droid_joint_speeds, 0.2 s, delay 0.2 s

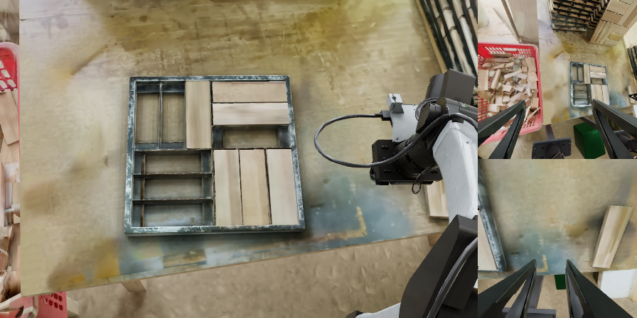R joints -20 92 64 -54 -4 -20, 292 -323 89, 14 2 -99, 1 -100 -2, 44. L joints 30 76 99 -83 26 14, 272 298 337, 60 -17 -79, 6 -97 25, 98. Camera -2 4 852, 38 -9 -92, -3 -100 8

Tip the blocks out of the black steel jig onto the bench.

[0.40, -0.11, -0.13, 0.18, 0.07, 0.34, 0.56, 0.14, 0.01, -0.02, 0.02, 0.22, 0.02, 0.00]
